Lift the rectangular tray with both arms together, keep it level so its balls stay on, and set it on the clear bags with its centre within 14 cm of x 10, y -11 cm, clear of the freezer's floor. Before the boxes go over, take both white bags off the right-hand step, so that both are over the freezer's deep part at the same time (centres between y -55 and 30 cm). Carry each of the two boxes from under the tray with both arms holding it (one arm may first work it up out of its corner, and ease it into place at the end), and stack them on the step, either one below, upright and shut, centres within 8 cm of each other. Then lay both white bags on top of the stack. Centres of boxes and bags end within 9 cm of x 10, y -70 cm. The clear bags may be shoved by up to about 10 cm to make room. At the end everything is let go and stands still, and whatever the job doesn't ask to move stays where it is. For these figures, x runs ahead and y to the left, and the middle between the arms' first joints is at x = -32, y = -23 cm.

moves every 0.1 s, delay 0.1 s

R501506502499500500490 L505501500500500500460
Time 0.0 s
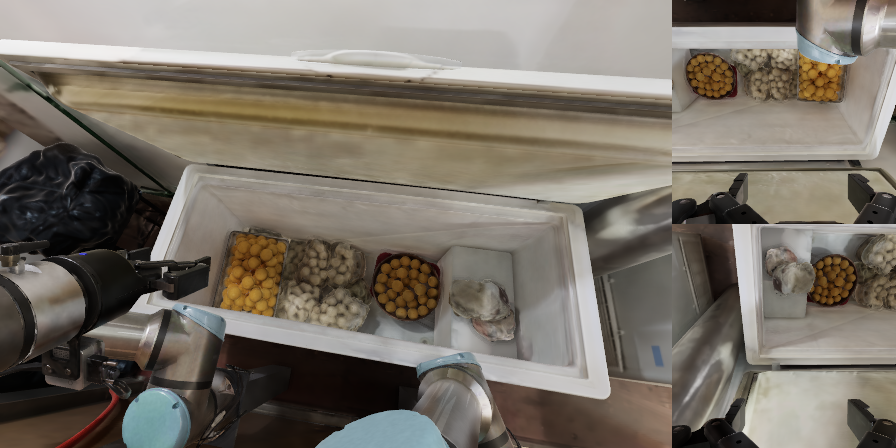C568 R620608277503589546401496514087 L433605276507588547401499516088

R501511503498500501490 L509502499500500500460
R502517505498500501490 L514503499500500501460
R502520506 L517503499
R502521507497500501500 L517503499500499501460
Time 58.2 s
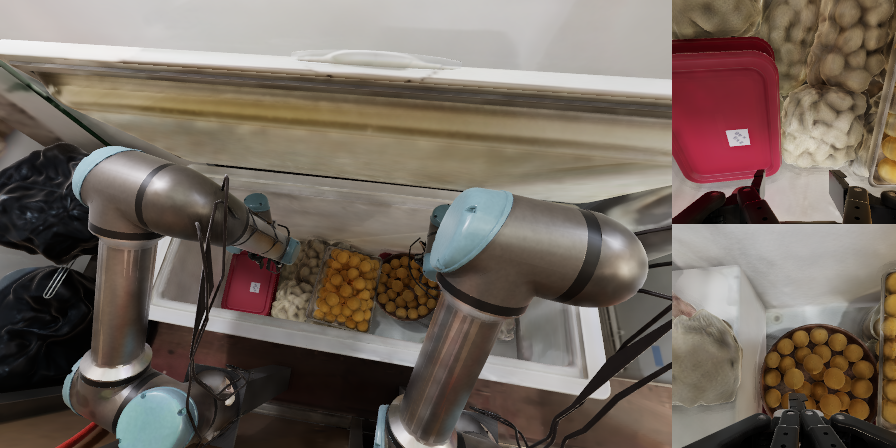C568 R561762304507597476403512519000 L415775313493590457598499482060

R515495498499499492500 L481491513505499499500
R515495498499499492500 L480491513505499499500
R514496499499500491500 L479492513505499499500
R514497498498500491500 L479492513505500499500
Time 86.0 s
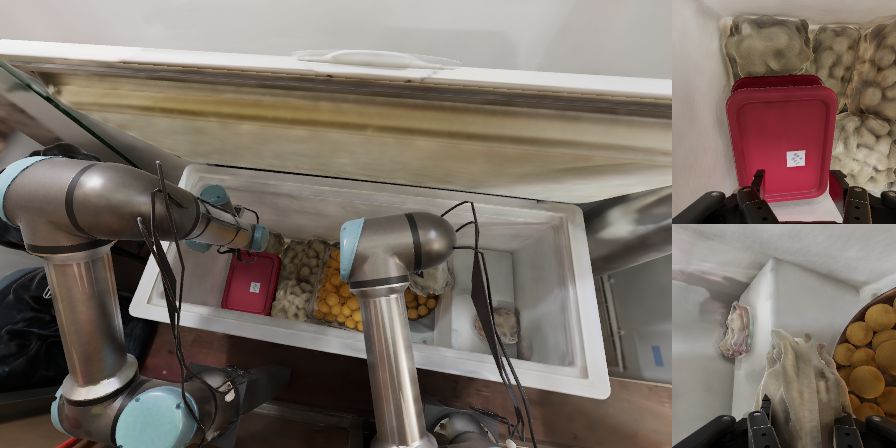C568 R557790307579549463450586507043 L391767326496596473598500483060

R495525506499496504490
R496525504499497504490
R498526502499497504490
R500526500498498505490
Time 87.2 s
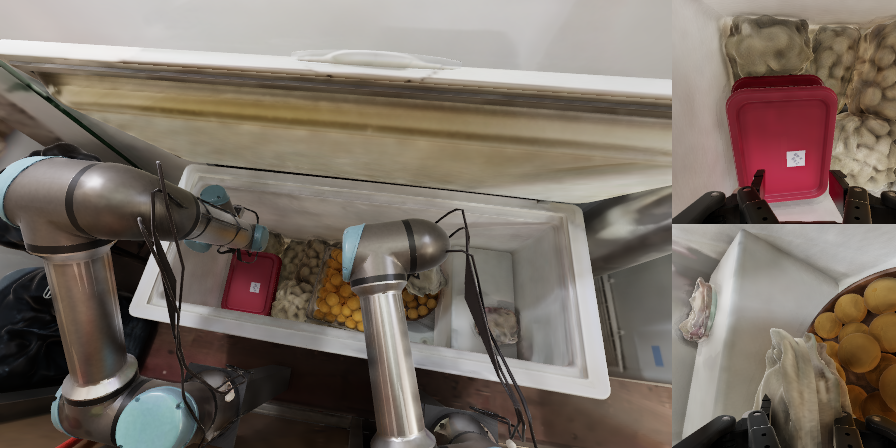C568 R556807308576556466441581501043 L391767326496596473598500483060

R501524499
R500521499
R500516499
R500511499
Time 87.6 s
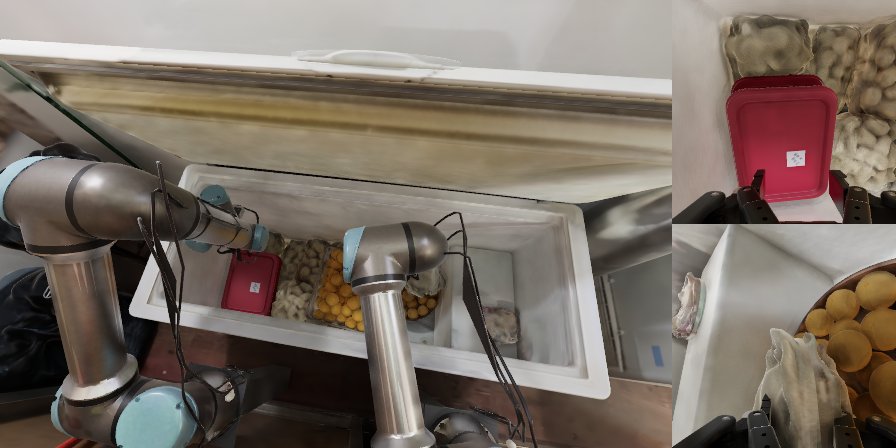C568 R556812309576556466440580500043 L391767326496596473598500483060

R500509498503503499533
R500508498507505499533
R494508500508506503533
R488508501509505508533
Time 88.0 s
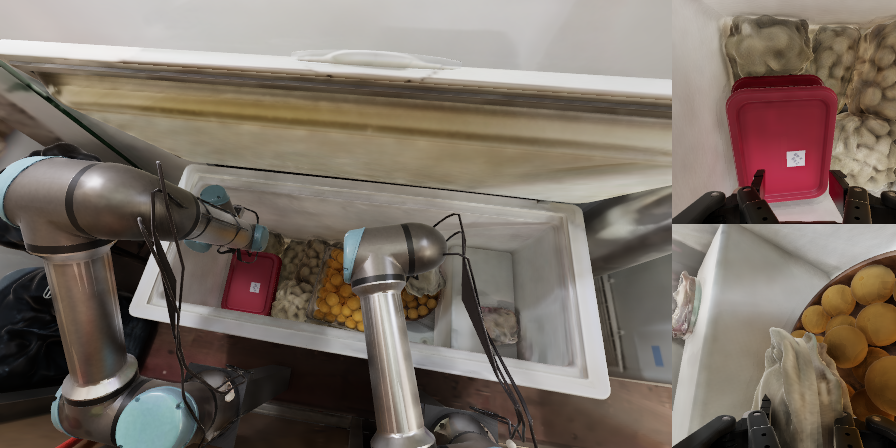C568 R556814309575557467441581503047 L391767326496596473598500483060

R485507503508504511526
R482501506507502514512
R481496507506501516500
R480492507505500517500
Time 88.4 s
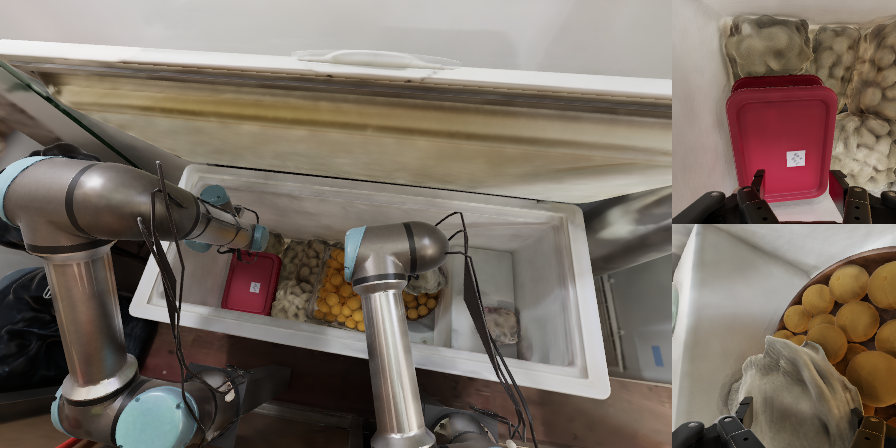C568 R553815309570564468435575511076 L391767326496596473598500483060

R485487506504499514500
R490482505503499511500
R495479503502499508500
R498477502501500506500
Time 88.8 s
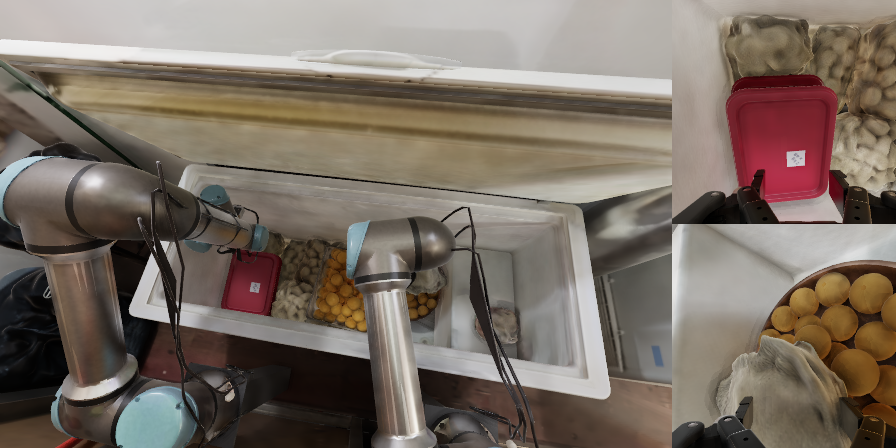C568 R550812311561573471427567513076 L391767326496596473598500483060

R499477501501500505500
R500476501501500505500
R500479501501500504500
R499480503502499504460
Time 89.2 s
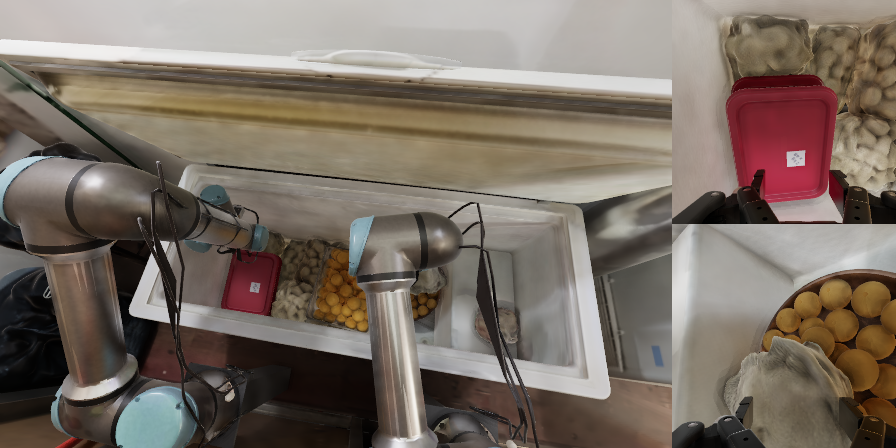C568 R549807311558576472424563513076 L391767326496596473598500483060

R499480505503499504460
R498481507503499504460
R498480508503498504490
R497480509504498504460
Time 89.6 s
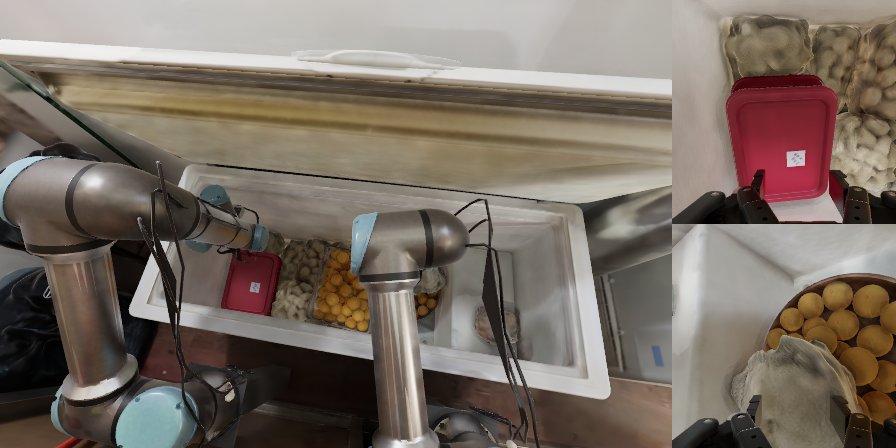C568 R549802312556579474422560514055 L391767326496596473598500483060

R497479510504498504460
R497479510504498504464
R497478510504498504464
R497478510504498504476
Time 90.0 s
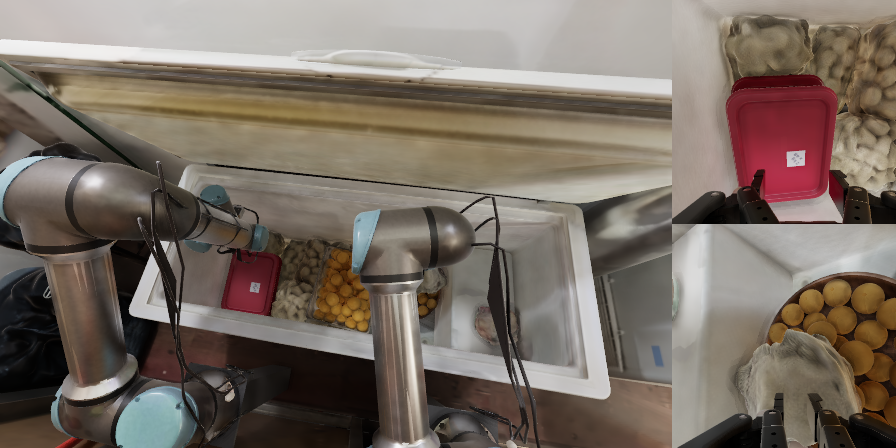C568 R548797315554581477419558514017 L391767326496596473598500483060

R498484508503498503490
R498489505502499502500
R499494503
R499497502
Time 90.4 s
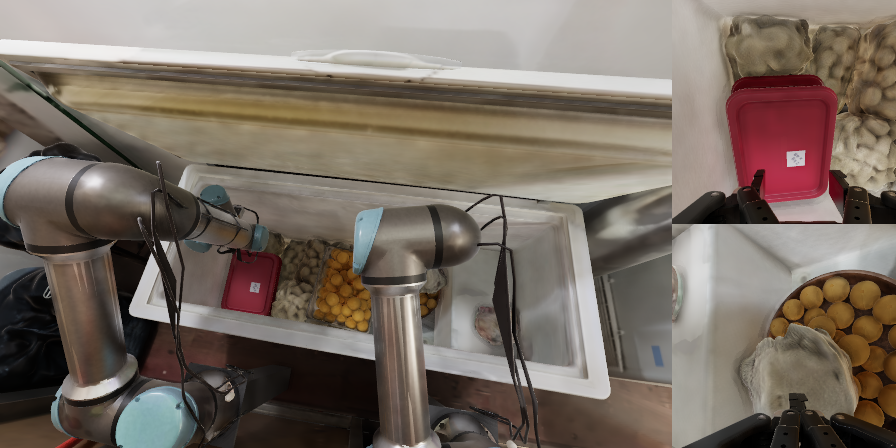C568 R548792317552583480418555514000 L391767326496596473598500483060

hold
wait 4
R504496497
R507491495499501499500
R510487493498501498500
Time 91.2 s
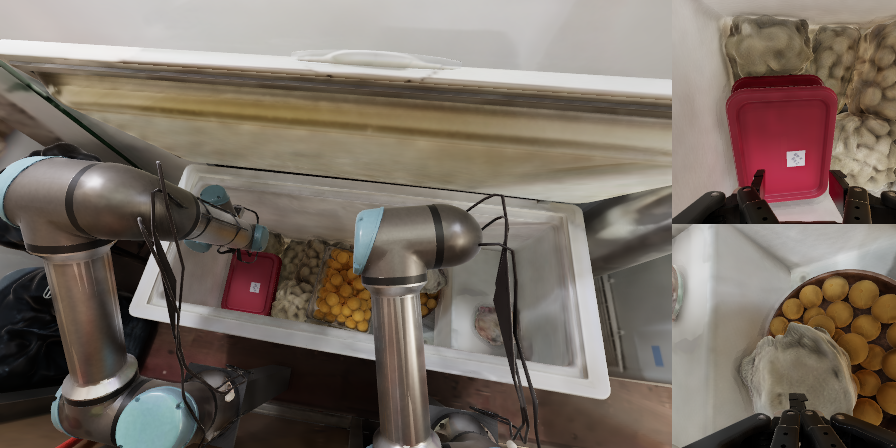C568 R548792317552583480418555515000 L391767326496596473598500483060

R512484492497501497500
R511485492497501497500
R512484491497502497500
R513484491497502497500
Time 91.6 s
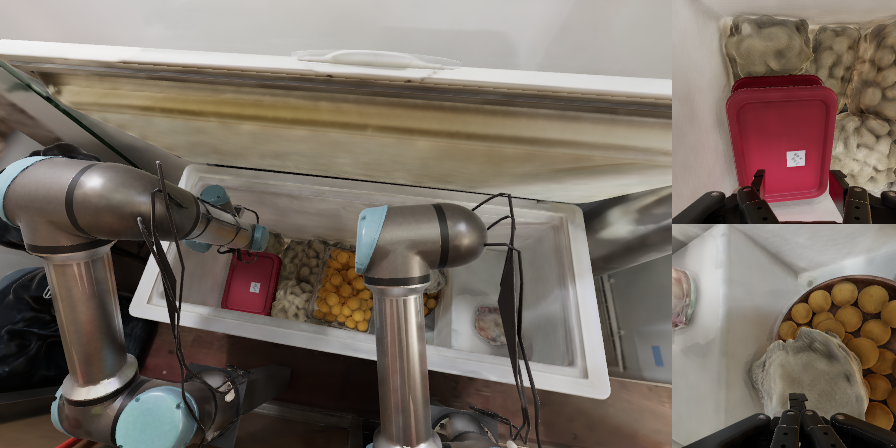C568 R550788315553582478419556514000 L391767326496596473598500483060

R514483490497502496500
R514482490497502496500
R514482490497502496500
R515482489497502496500
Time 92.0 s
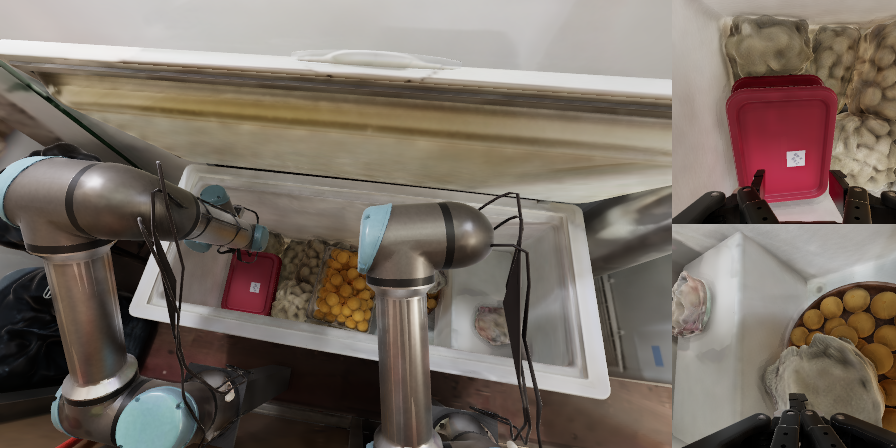C568 R553784313555580475420559514000 L391767326496596473598500483060

R515482489497502496500
R514484490497501497500
R515485490498501497500
R516486490498501498500
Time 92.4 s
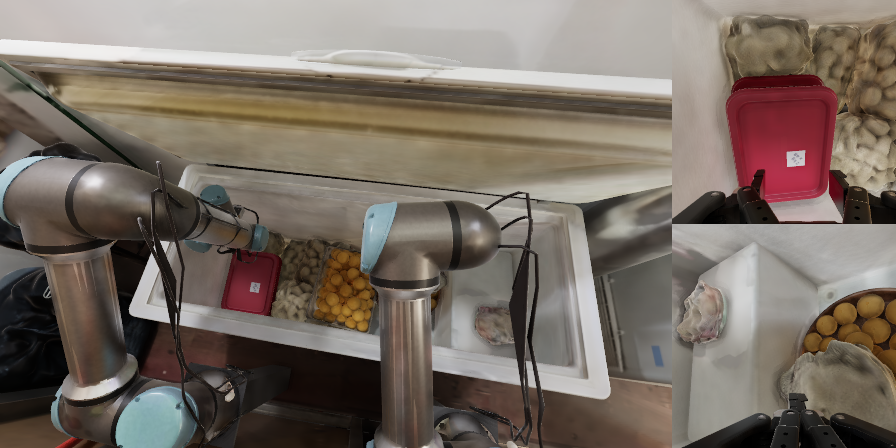C568 R557780311557578473422562514000 L391767326496596473598500483060

R517487489497502498500
R518487489497502498500
R518487489497502498500
R519487489497502497500
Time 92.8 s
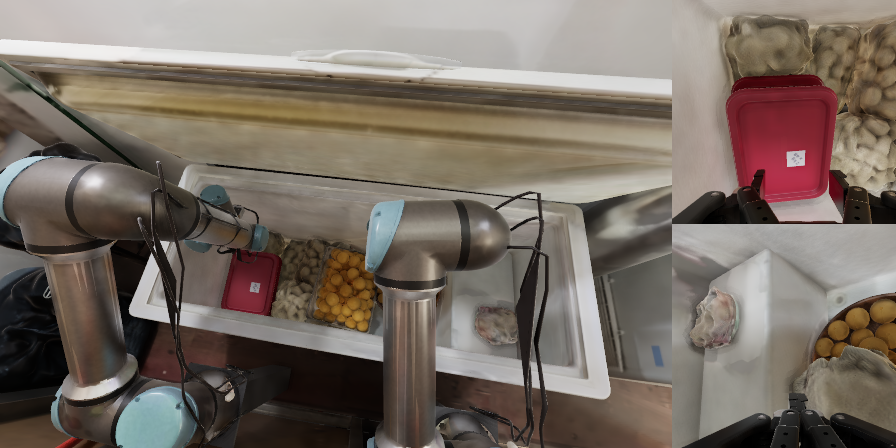C568 R561777308558576470424563514000 L391767326496596473598500483060

R519487489497502497500
R517488489497502498500
R518490489497502498500
R519491489497502499500
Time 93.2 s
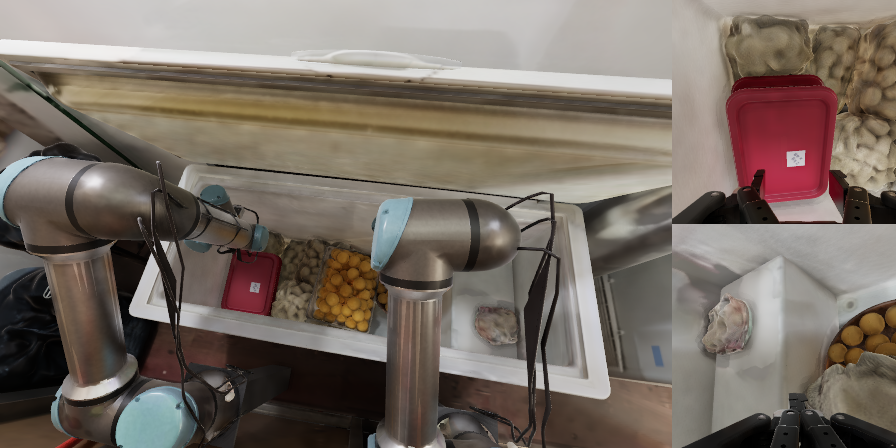C568 R565774306559574467425565513000 L391767326496596473598500483060

R520493489497502499500
R521493489498502499500
R521494488498502499500
R521494488498502499500
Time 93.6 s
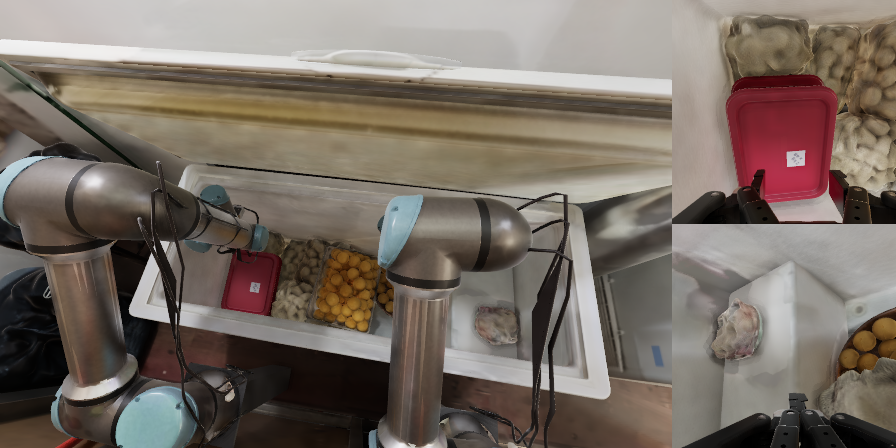C568 R570772303559573465426566513000 L391767326496596473598500483060

R522494489498502499500
R520495490
R520496490498501500500
R520497490497501500500
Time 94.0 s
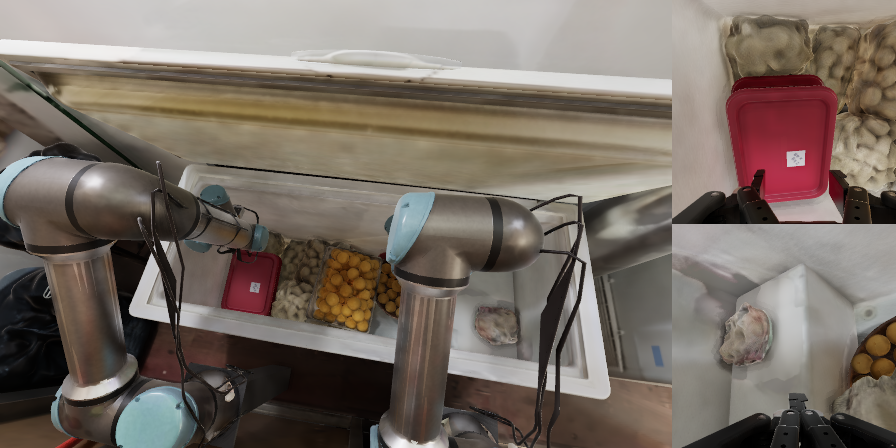C568 R575771300558572462427567513000 L391767326496596473598500483060

R521498489497502500500
R522498489497502500500
R522498489498502500500
R523498489498502500500
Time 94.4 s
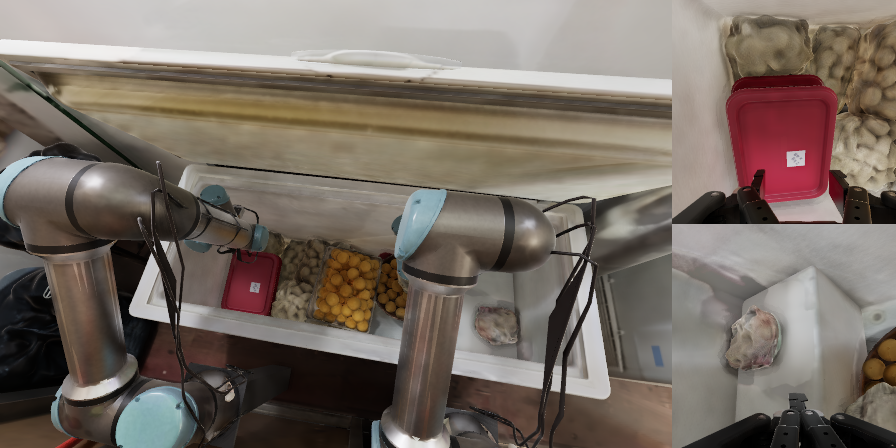C568 R580770298558571460427567513000 L391767326496596473598500483060

R523498489
R521499490498502500500
R521499490
R521499489498502500500
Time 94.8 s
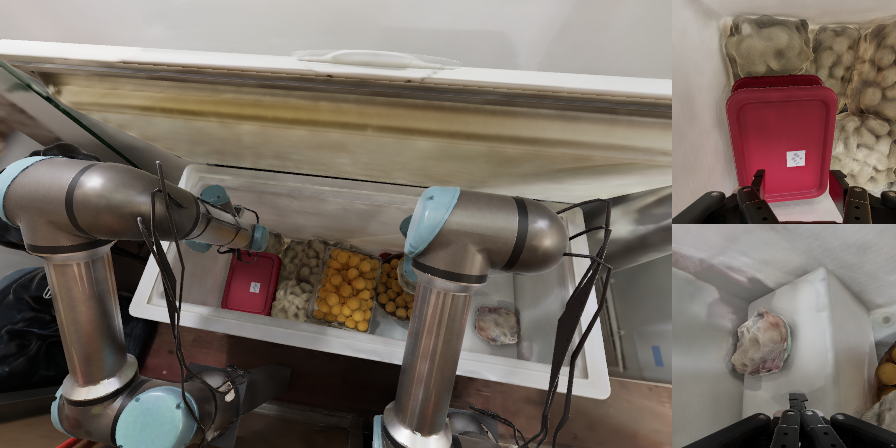C568 R585770295557571458427567513000 L391767326496596473598500483060

R521499489498502500500
R522499488497502500500
R522499488497502500500
R522499488497502500500
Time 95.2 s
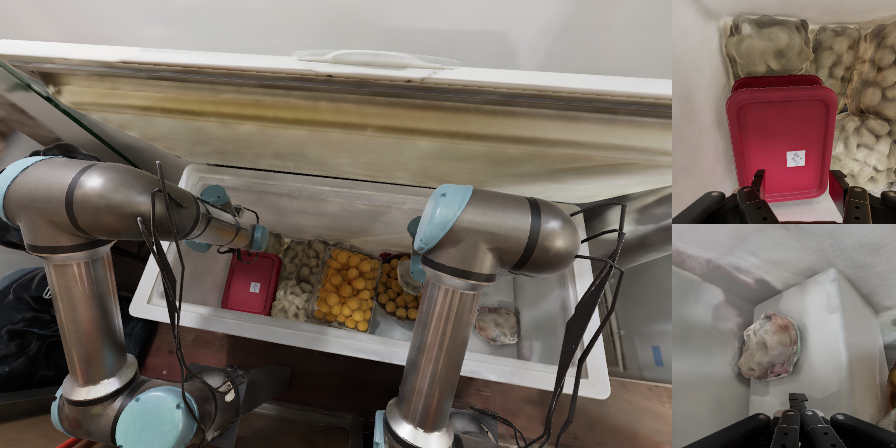C568 R590769293556570456427567513000 L391767326496596473598500483060

R522499488498502500500
R520500489
R519500489498502501500
R518500490
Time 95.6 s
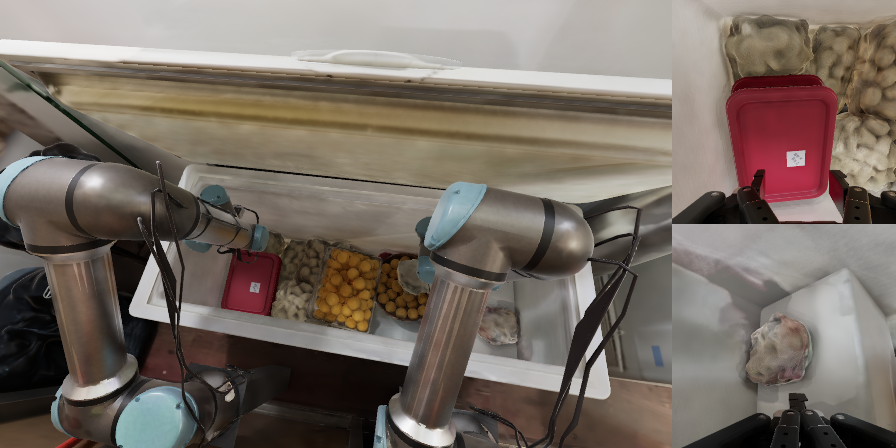C568 R595769291555569454427567513000 L391767326496596473598500483060

R516500491
R515500491498501500500
R514500492
R512500493
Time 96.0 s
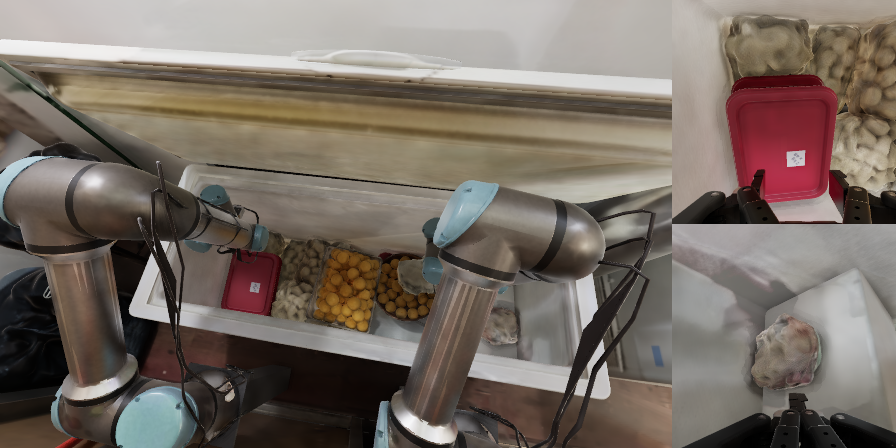C568 R599768289554569452427567513000 L391767326496596473598500483060

R511501493498501500500
R510501494
R509501494
R508501495
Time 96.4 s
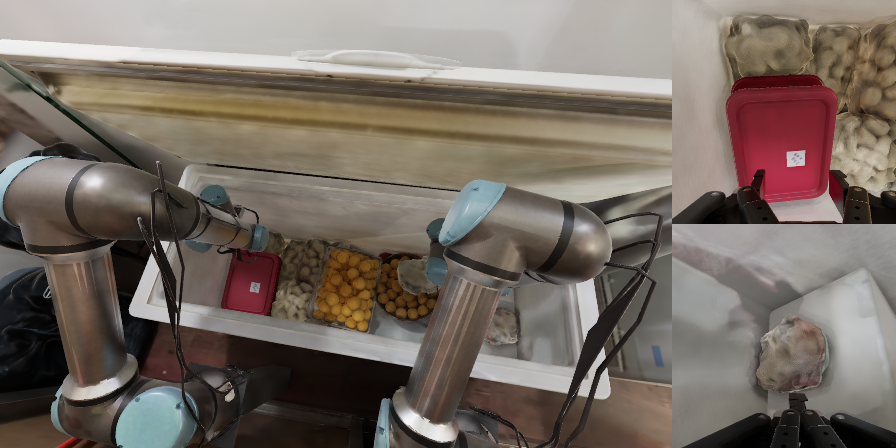C568 R602768287554569451427567513000 L391767326496596473598500483060

R507501495
R507501496
R506501495499501500500
R505501496
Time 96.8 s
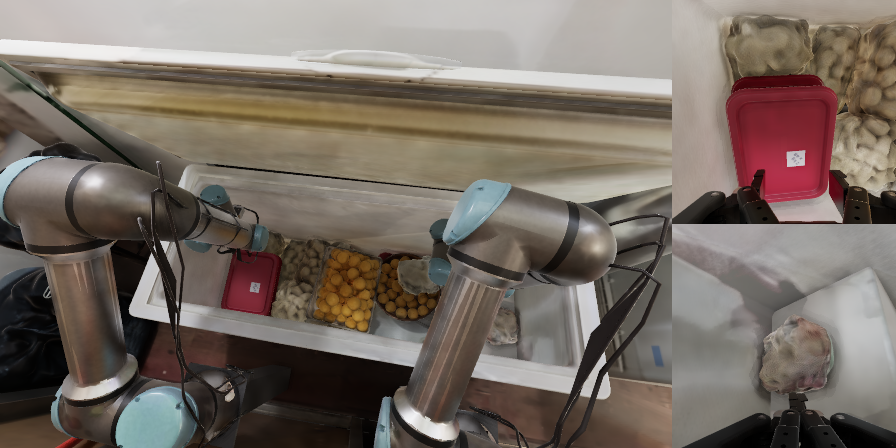C568 R604768286554568451427567513000 L391767326496596473598500483060

R505501496
R504501496
R504501497
R504501497
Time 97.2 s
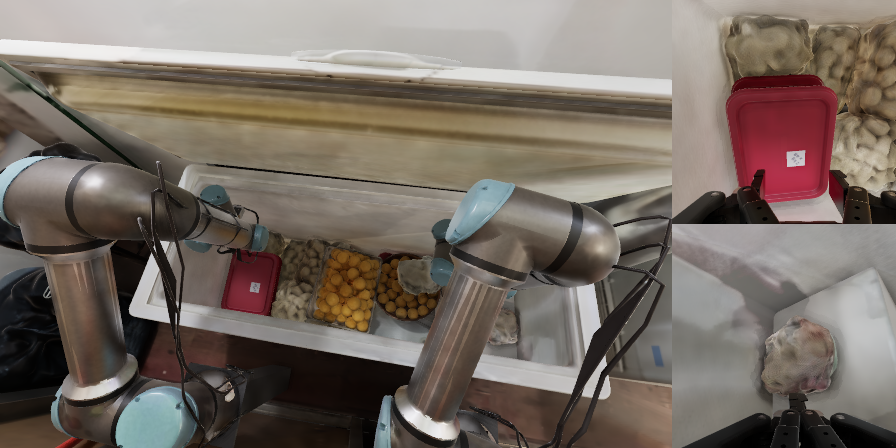C568 R605768286553568450427567513000 L391767326496596473598500483060

R504501497
R504501497
R503501497499500500500
R503501497
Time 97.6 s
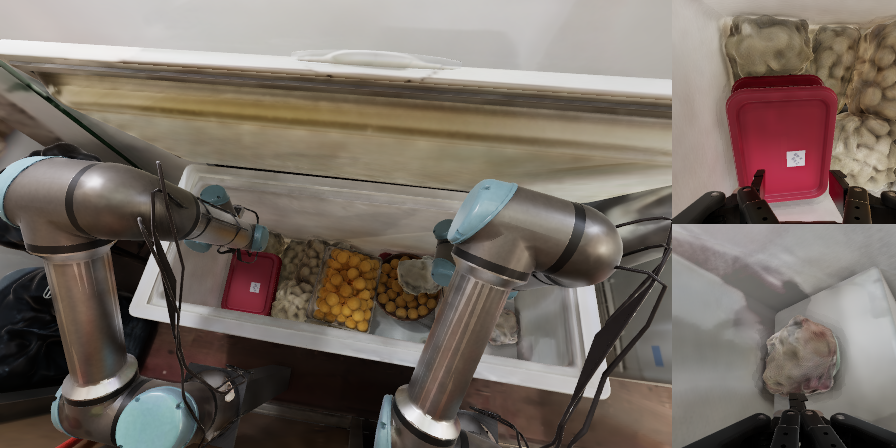C568 R606768285553568450427567513000 L391767326496596473598500483060

R503501497
R503501497
R503501497
R502501497
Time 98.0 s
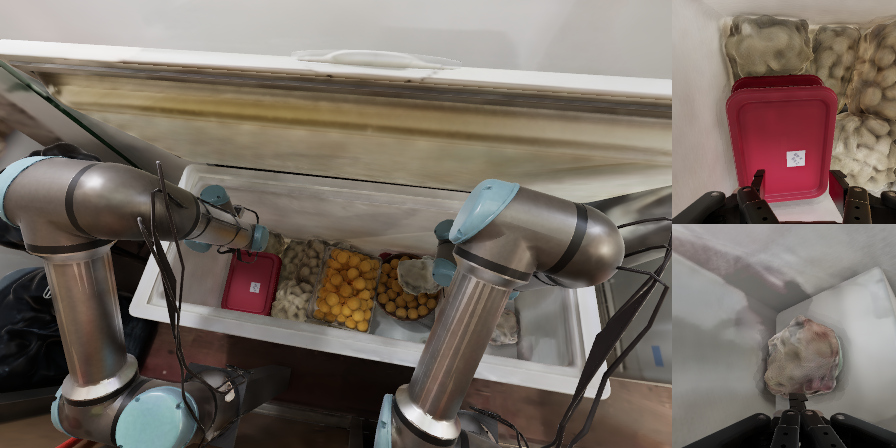C568 R607768285553568449427567513000 L391767326496596473598500483060

R502501498
R501501498
R500501498
R500501498
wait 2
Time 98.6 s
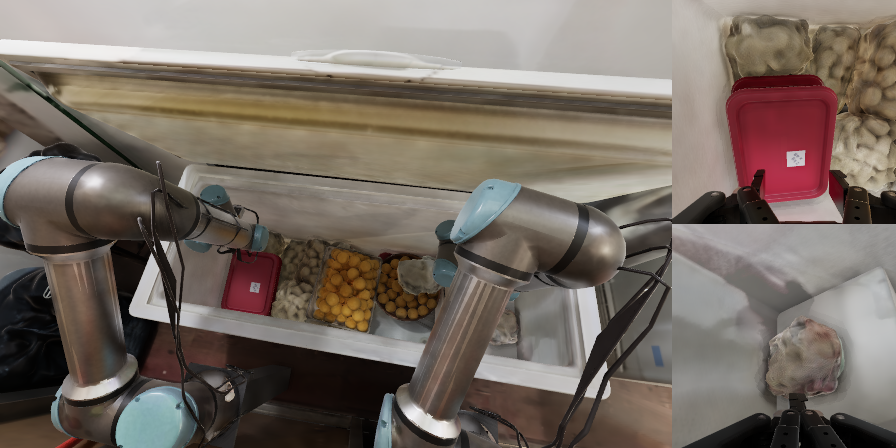C568 R608768284553568449427567513000 L391767326496596473598500483060

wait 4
R503503497498502501500
R507506493497503501500
R510508490496504502500
R512510488496504502500
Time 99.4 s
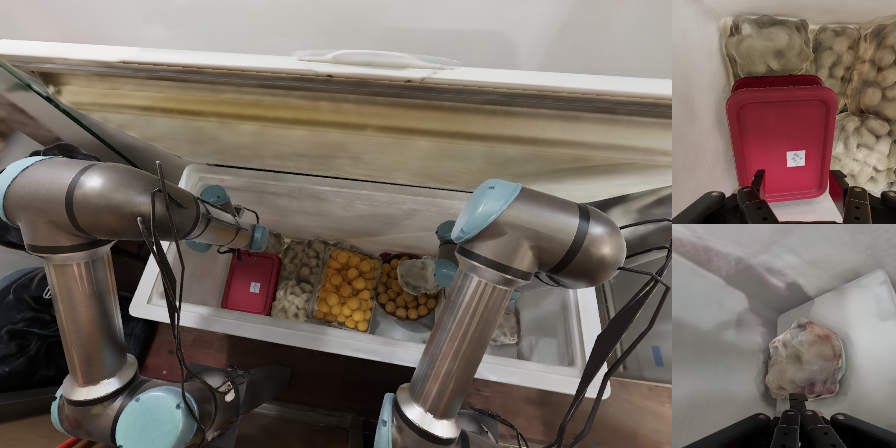C568 R608769283552567448427567513000 L391767326496596473598500483060

R513511486496504502500
R514511485495504502500
R514511484495504502500
R514511484495504502500
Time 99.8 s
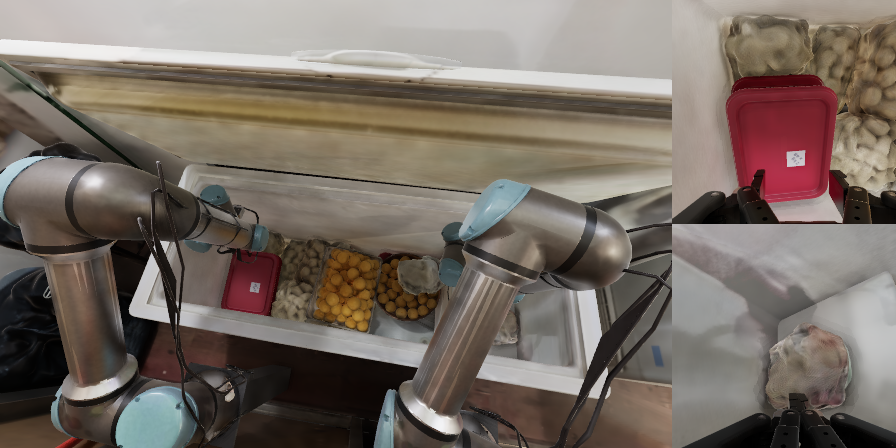C568 R611771280549566444426566513000 L391767326496596473598500483060

R514512484495505502500
R514512484495505502500
R515512484495505502500
R515512484495505503500
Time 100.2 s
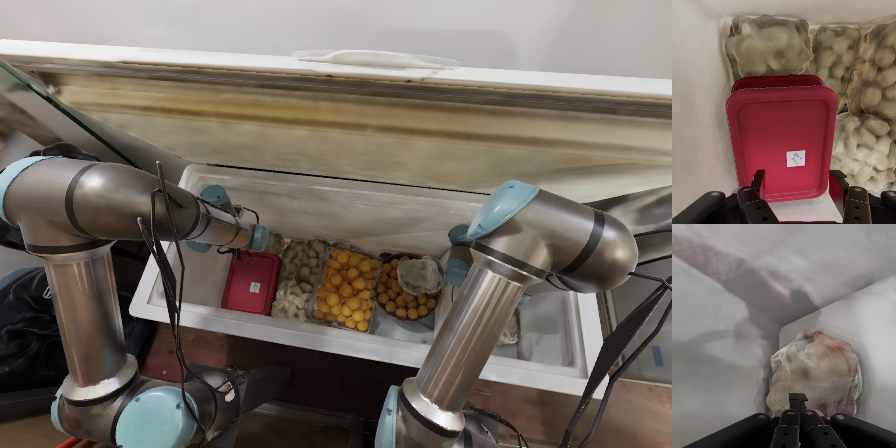C568 R614774276546565439425565513000 L391767326496596473598500483060

R515511485495504503500
R514511485495504503500
R514511485495504502500
R514511484495504502500
